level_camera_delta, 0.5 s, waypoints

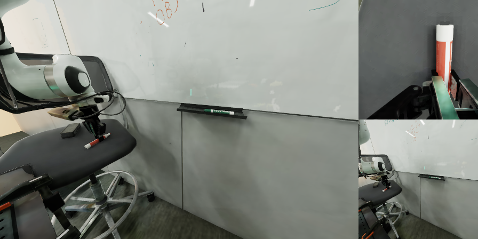R -387 286 476, 3 100 5, -91 0 41, 18. Camera 302, -1 38 93, 100 2 0

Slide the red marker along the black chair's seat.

R450469497498501501483
